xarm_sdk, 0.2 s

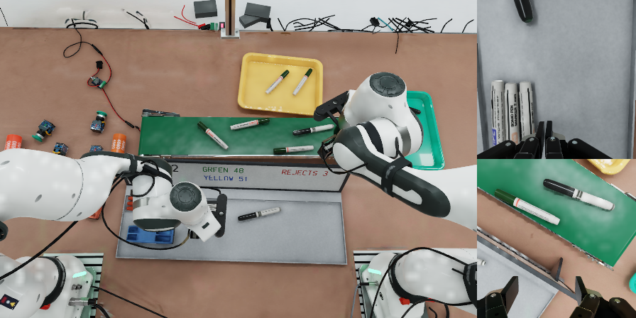R 353 -315 219, 0 0 -100, 50 -87 0, 70. L 168 104 47, -1 0 -100, -100 6 1, 6. Camera 7 3 1092, 34 -3 -94, -1 -100 3
right.set_servo_cartesian([352.6, -314.8, 219.4, -180.0, 0.2, 30.0])
right.set_gripper_position(671)
left.set_servo_cartesian([168.4, 104.1, 46.7, 179.4, -0.2, -93.5])
left.set_gripper_position(58)

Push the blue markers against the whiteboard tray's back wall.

right.set_servo_cartesian([352.6, -314.8, 219.4, -180.0, 0.1, 30.0])
right.set_gripper_position(672)
left.set_servo_cartesian([159.3, 116.6, 36.1, 179.9, -0.2, -92.9])
left.set_gripper_position(0)
